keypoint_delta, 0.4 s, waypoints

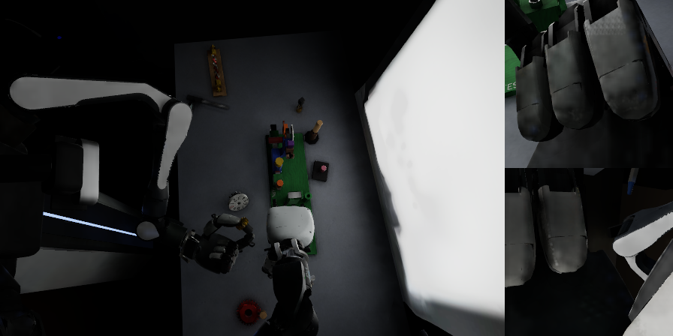R 53 689 35, -46 89 -4, -18 -13 -97, 89, tips 28 131 70, 32 14 79, 22 72 5, 35 72 -11, 50 70 -24. L -22 715 64, 73 -17 66, 66 44 -61, 34, tips 36 -101 73, 37 -41 74, 19 -71 12, 34 -70 -2, 41 -78 -26. Camera 866, 0 96 29, 100 0 0

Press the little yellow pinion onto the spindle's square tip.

R502498498501500508497501497t500500500i500500500 L498516577466375460508406415t500500500
